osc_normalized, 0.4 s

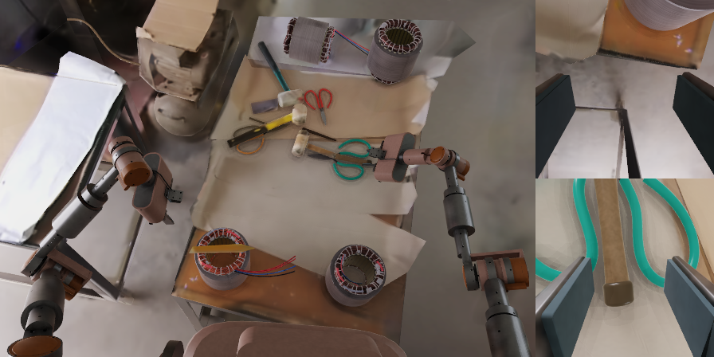R 733 -245 45, 39 44 -81, 92 -26 30, 41. L 443 308 210, -4 -19 -98, -100 0 5, 56. Camera -12 50 1329, 45 1 -89, 7 -100 2

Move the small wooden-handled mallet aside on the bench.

[-0.001, -0.008, -0.095, 0.021, 0.000, -0.017, -0.02, 0.000, 0.000, 0.000, 0.000, 0.000, 0.000, -0.44]
